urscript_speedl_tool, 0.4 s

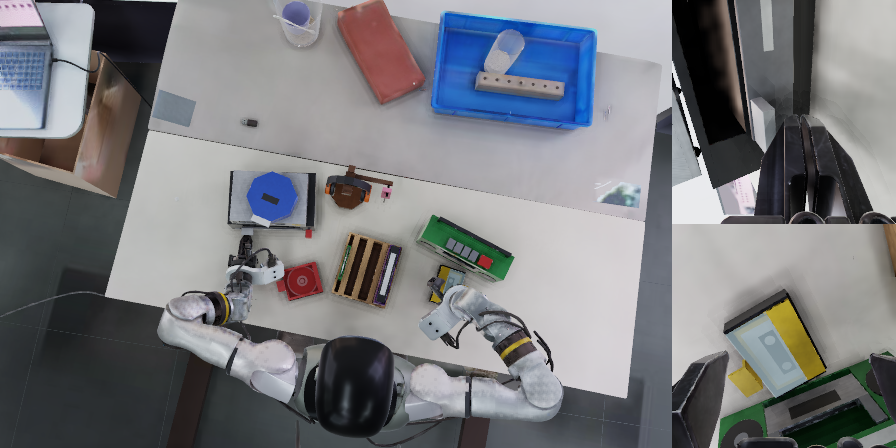R 233 1253 53, -12 98 16, -67 -20 71, 77. L -198 1310 185, 2 51 86, -3 86 -51, 0. Camera 1333, 0 99 16, 100 0 0

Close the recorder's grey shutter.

speedl(in_tool([0.017, -0.030, 0.030, 0.12, -0.32, -0.60]), a=5) # right
rq_move(22) # right
speedl(in_tool([0.003, -0.031, -0.019, 0.00, 0.00, 0.00]), a=5) # left
rq_move(255) # left
